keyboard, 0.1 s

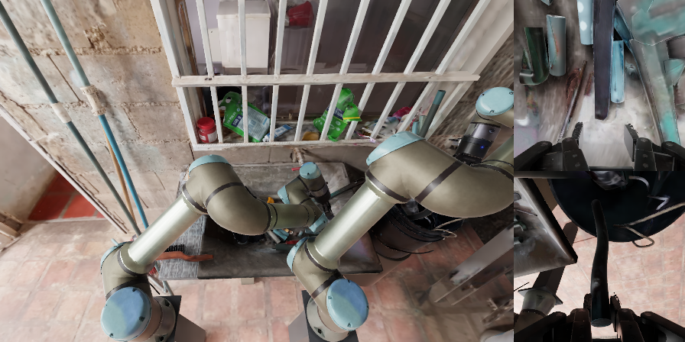R 691 637 470, -24 81 -54, 95 6 -32, 24. L 361 960 567, 48 88 -5, 1 5 100, 50. Camera 1223, 1 77 64, 100 -1 0

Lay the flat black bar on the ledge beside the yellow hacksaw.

R> d1 f25 s1 e2 x24 L> d4 f11
